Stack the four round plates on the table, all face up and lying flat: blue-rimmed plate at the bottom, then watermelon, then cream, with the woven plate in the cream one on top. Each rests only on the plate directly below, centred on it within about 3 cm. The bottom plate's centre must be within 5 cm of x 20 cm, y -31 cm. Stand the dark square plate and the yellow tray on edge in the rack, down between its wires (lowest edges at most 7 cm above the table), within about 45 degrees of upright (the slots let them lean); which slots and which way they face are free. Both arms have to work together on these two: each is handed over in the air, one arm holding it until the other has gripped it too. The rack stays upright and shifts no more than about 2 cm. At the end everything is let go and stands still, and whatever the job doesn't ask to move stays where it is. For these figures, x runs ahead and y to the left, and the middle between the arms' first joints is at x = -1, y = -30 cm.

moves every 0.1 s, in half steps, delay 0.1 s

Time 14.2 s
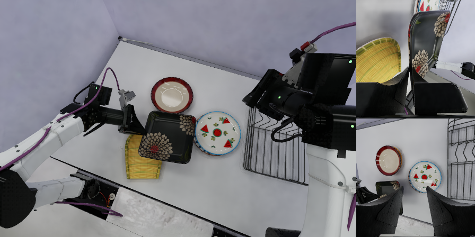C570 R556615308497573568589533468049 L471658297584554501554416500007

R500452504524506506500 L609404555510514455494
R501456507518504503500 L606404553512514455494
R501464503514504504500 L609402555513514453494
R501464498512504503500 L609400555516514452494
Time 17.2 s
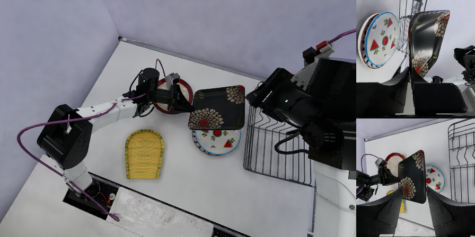C570 R555609308498566575587539469049 L516651317597524496525404516007

L519412512535508474494
L519412512535508474494
L517416511534506475494
L514430508529506477494
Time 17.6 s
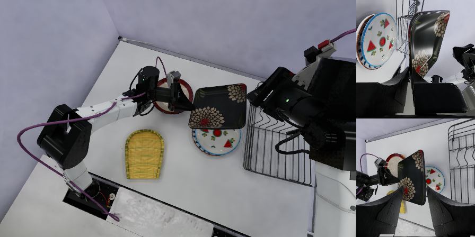C570 R555608308498565576587539469049 L517648318598522496522403512007

L509452504522504483494
L506468502518500488494
L504472506515498491494
L505474509515498491494
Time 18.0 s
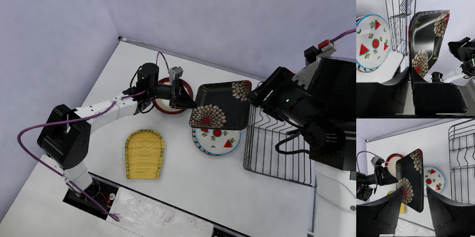C570 R555608308498565576587539469049 L518644318598517494517402507007

L503474508515496491494
L503474508515496491494
L505474509515496491494
L505476509514496493494
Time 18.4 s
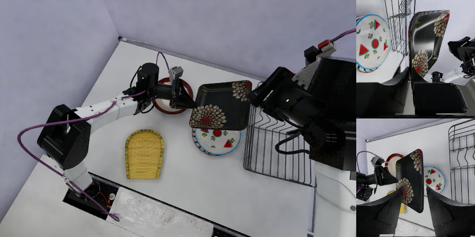C570 R555608308498565576587539469049 L518643318598517494517402506007

L503476508514496493494
L503476508514496493494
L503476508514496493494
L503476508514496493494
L503476508514496493494
L503476508512496492494
L503478508511496494494
L501482507509496495494
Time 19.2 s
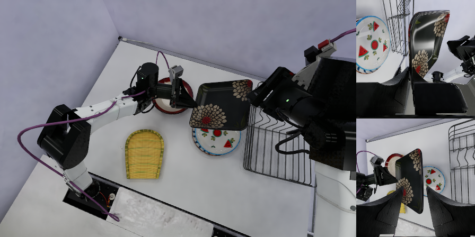C570 R555608308498565576587539469049 L518642318599515494515401504007

L502486505506496496494
L502486505505496498494
L502488505505496498494
L500490504
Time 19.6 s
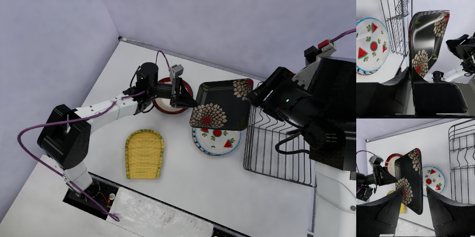C570 R555608308497565576587539469049 L518642318599514494514401502007

L500490506
R500522504499498502500 L500490506
R501536507500496504500 L500490506
R502542505500494506500 L500490506
R500534500500494504500 L500490506
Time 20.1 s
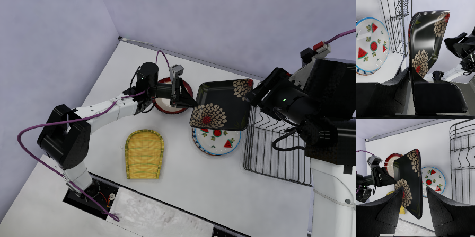C570 R556613310496567575586540469049 L518642318599514494514401502007

R496508498507494503500 L500490506
R492498499510494502500 L500490504
R492496492510494502500 L500490504
R491490490509494499500 L500490504
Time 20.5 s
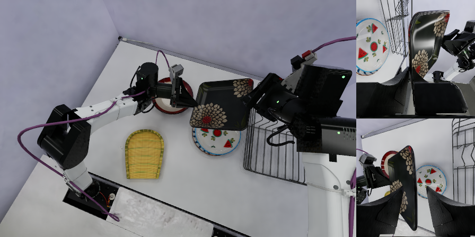C570 R556620311493568573585542469049 L518642319599514495514401502007

R490488487509496499500 L501490503
R489486489510496498500 L499490502
R488492488507496499500 L499490502
R488490488507496499500 L499490502
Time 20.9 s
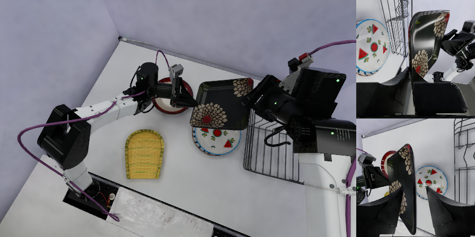C570 R556622312493567574585542470049 L518642319599514495514401502007

R488484486507498499500 L499490502
R489482485507498499500 L499490502
R490478483507498499500 L499490502
R492476484505498498500 L499490502
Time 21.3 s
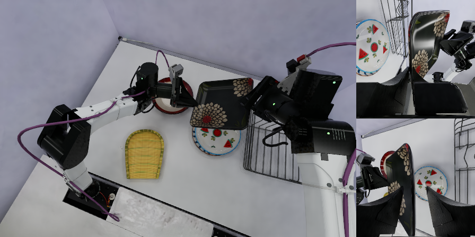C570 R556623312493567574585543470049 L519642319599514496514401502007

R492478484 L500490500
R492480484 L500490500
R492480484 L498490499
R492480484 L498492499
R492480484 L498490499
R492480484 L498492499
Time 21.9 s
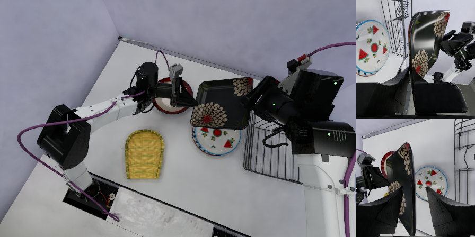C570 R556622312493566575585543471049 L519642319599514496514401502007

R493486486 L498492499
R493498491 L498492499
R496510494 L498492499
R497514497 L498492499
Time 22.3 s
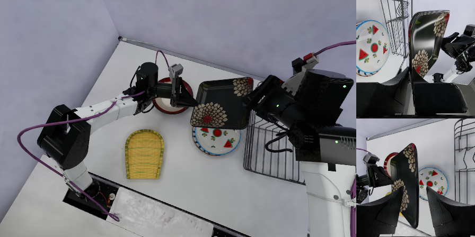C570 R555618311493563577586543472049 L519642319599514496514401502007

R497516497 L498492499
R497514497 L500494500
R497516497
R497516497
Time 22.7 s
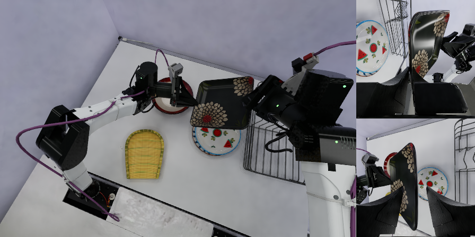C570 R555618311493563577586543472049 L518641319599514496514401501007

R497516497
R497514497
R497514497
R497514497
R499514497
R499514497
R499514497
R499514497496500500460
R499514497496500500460
R499514497496500500462
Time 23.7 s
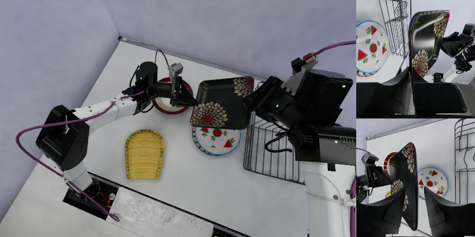C570 R555619311493564577586543472024 L518640319599513496513401500007

R494512498497498501490
R493510497497498503494
R493510497497498503494
R492510499496498505494
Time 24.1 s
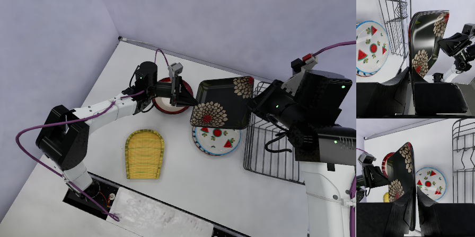C570 R556619311494564577587541472007 L518640319599513496513401500007

R492508499
R492508499
R492504499498500506494 L501506498
R491500501500500506494 L501510498497500503494
R488494502502498505494 L500516500496500505494
R490490504504498506494 L500522500493500506494
R487484505506498507494 L500526500493500506493
R486478507508498508494 L500530500491498507494
R486478507510498508494 L498532499491498507494
R486478507508498508494 L500532500492498508494
R486478507508498508494 L500532500492498508494
R486478507508498508494 L498532499492500508494
R486478507508498508494 L500532500491498507494
R486478507510498508494 L498532499491498507494
R486478507508498508494 L498532499491498507494
R488478508508498508494 L500532500492498508494
R488478508508498508494 L500532500492498508494
R488478508508498508494 L498532499492498508494
R486478507508498508494 L500532500491498507493
R488478508508498508494 L498530499491498507494
R488478508508498508494 L498532499491498507494
R488478508508498508494 L500532500492498508494
R486478507508498508494 L500532500492498508494
R488478508508498508494 L498532499492498508494
R488478508508498508494 L498530499491498507494
R488478508508498508494 L500532500491498507494
R488478508508498508494 L500532500491498507494
R488478508508498508494 L498532499492498508494
R488480508508498508494 L498532499492498508494
R488480508508498508494 L498532499492498508494
R488480508508498508494 L500532500491498507494
R488480508508498508494 L500532500491498507493
R488480508508498508494 L500530500491498507494
R489480506508498508494 L498532499492500508494
R489482506508500506494 L501532498492500508494
R491482505507500505494 L501532498490498509494
R491484505505500504494 L502534496490498509493
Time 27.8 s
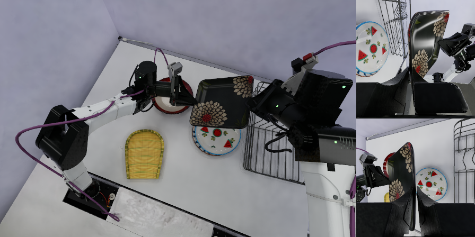C570 R555619311493563577586543473007 L518640320599513497513401500007

R492484503505500504494 L502534494490500509494
R492486503505500504494 L502534494490500509494
R492486503505500504494 L502536494490500509494
R492488503 L502536494490500509493
R492488503 L502536494490500509494
R492488503 L502536494490500509540
R492488503 L502536494490500509539
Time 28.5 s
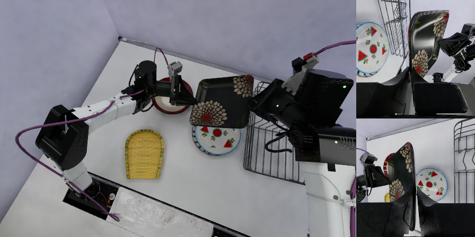C570 R555618311493563578586543473007 L518640320599513497513401499009

R494488504 L502536494490500509534
R509490504505500493494 L496540498487498510500
R524492504505504487494 L495540502487496510500
R530494506505506487494 L494540504489496511500
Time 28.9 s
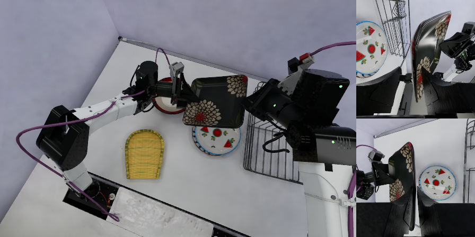C570 R550618311486562577583550475007 L519639319599512495512401499045

R530494506506506485494 L494540504489496511500
R531494504506506485494 L479538509489496511500
R531494504504506486494 L465536511487496510500
R531496504504506486494 L435536514488496512500
R530496502504506486494 L410536512487496514500
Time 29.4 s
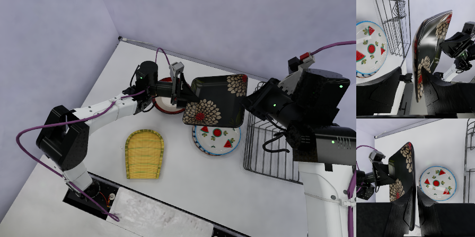C570 R550617311486561578583550476007 L519639319599512495512401499045

R530496502504506486494 L412538508487496514500
R532496502504506484494 L407544489488496519500
R534494501503506484494 L409556468489500521500
R534494501503506482494 L410568460487500525500
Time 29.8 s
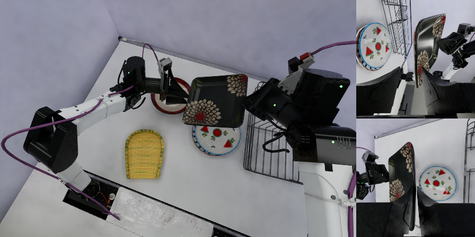C570 R550617311486561578583550476007 L508638322599514499514401498045

R545484495503506473494 L404572455487498527500
R557476489501506461494 L399574455487496527500
R567470485500506452494 L396580448486496529500
R569484486498508454494 L418570452485498526500
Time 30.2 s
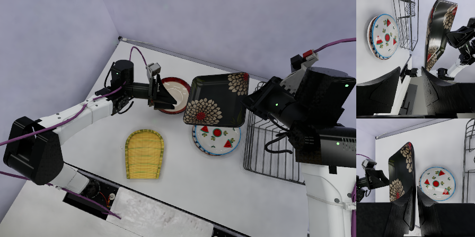C570 R551613311487560579585548478007 L496641318598522501522403496045

R574498484493508449494 L416568452485496526500
R578510479488510447494 L411570448485496526500
R584506475487510443494 L396576443484492528500
R579506483489510448494 L414568453481492525500
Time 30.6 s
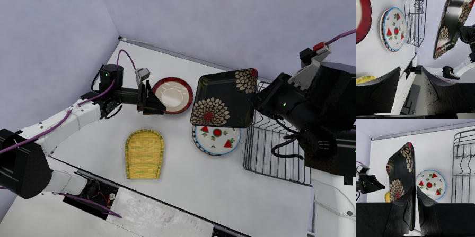C570 R555608309494559580590538479007 L486644313596529504529405494045

R581508484488510447494 L414568451483492525500
R583510483485510444494 L412570446482492527500
R588508483484510441494 L398576438481490529500
R582514487484510445494 L415568445478490526500
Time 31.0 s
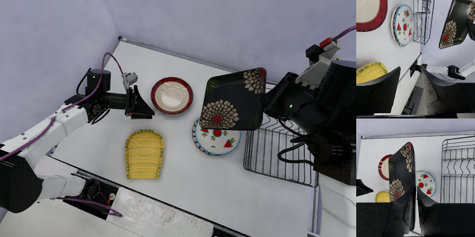C570 R559604307501559581594526479007 L475647310593536509536407493045

R583518487482510445494 L416566441478492526500
R586520486480510444494 L415568434478492526500
R592516487480510439494 L403574427475490529500
R585516488482510445494 L418566431475492524500
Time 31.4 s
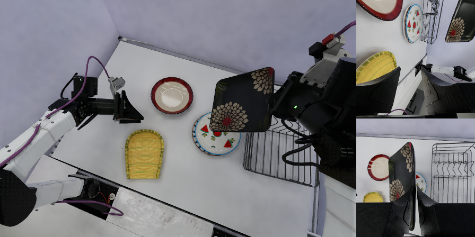C570 R563602305509560580597513479007 L464649307589543515544411493045

R587514489481510442494 L423566424475496524500
R592512489479510441494 L426572417473498523500
R597510491479512437494 L412578409470494524500
R591512490480512444494 L431568417470496520500
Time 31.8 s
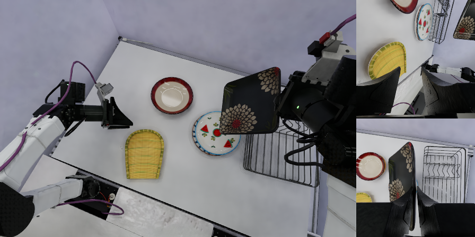C570 R568601305516559579598500481007 L453653302584551519553415495045

R593514491479514441494 L440572410470500515500
R596512493477514441494 L449580405467504512500
R601510497477514436494 L442592395465504511500
R596510495479514441494 L455576407466504509500
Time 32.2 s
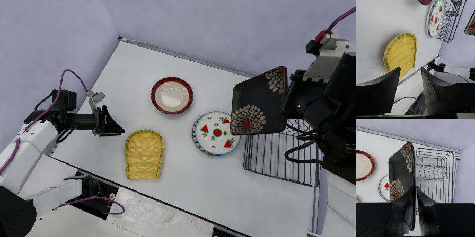C570 R572600305523558578597487481007 L444660297579558521559420497045

R601512497477514436494 L471578405466510503500
R610508503477516432494 L485582402466514499500
R608508506477516432494 L488582404462512497500
R619512516475518426494 L494562417463508495500
